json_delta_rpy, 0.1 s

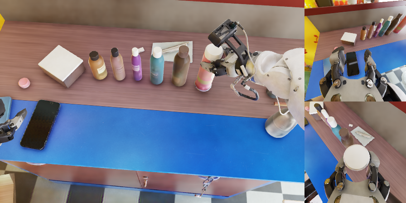R 683 -158 163, 53 62 -58, 76 -65 0, 57. L 460 347 201, 93 -27 -25, -27 -96 1, 56. Camera 222 -26 781, 44 4 -90, 8 -100 0

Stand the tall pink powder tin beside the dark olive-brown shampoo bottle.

{"right": {"position": {"x": 3.3, "y": -0.2, "z": -5.3}, "grip": 0.14}, "left": {"grip": 0.47}}
